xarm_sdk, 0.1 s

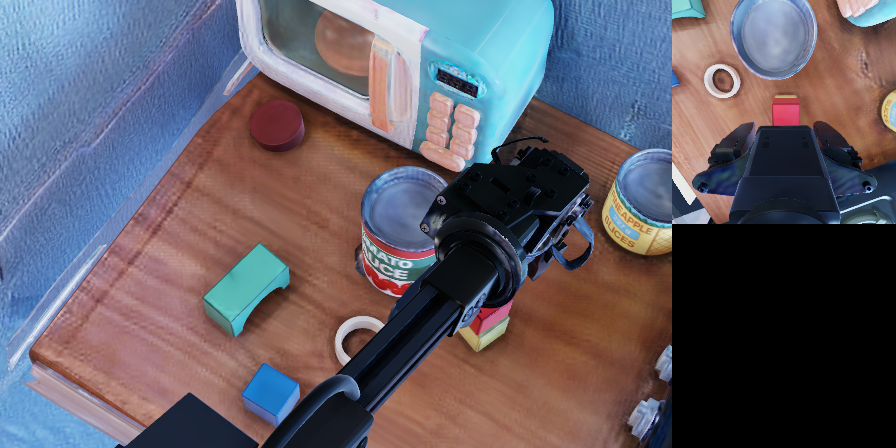R 403 -12 93, 3 9 -100, 93 -37 0, 51. Camera 94 -88 781, 37 24 -89, 55 -84 0
arm.set_servo_cartesian([403.3, -12.2, 92.7, -179.9, -5.5, 68.0])
arm.set_gripper_position(834)

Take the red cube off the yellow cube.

arm.set_servo_cartesian([403.9, -9.6, 87.7, -180.2, -5.5, 68.7])
arm.set_gripper_position(850)
